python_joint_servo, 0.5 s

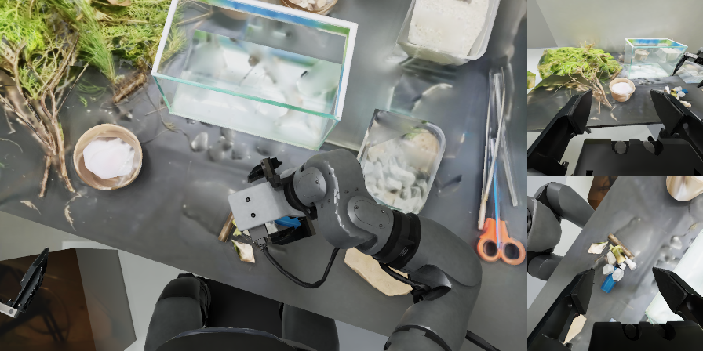R joints -51 -39 44 -27 -9 51 82, 214 -29 86, -13 41 -90, 94 34 2, 80. L joints 17 19 76 -39 -23 47 -81, 160 281 178, 89 -37 -26, -37 -93 6, 80. Camera 146 5 850, 15 -4 -99, 1 -100 5
right.servo_j([-0.898, -0.686, 0.770, -0.472, -0.152, 0.893, 1.437])
right.gripper.move(0.080)
left.servo_j([0.296, 0.337, 1.327, -0.688, -0.395, 0.826, -1.410])
left.gripper.move(0.080)

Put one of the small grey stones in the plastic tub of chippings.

right.servo_j([-1.106, -0.680, 1.083, -0.418, -0.266, 0.833, 1.471])
